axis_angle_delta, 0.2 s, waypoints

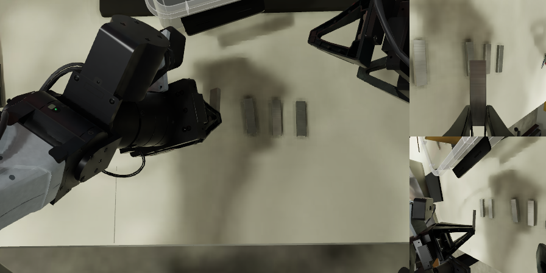R 265 -139 198, 32 68 -66, -4 -69 -73, 98. L 229 4 93, 27 -63 -73, 3 -75 66, 13. Camera 10 17 713, 30 -1 -95, 1 -100 2

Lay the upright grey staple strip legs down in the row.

right position: 0.4 -3.6 -0.1; rotation: -0.99 -0.14 0.06 14.2; gripper: 9.8
left position: 1.5 -0.7 -1.0; rotation: 0.96 -0.26 0.11 13.5; gripper: 0.7
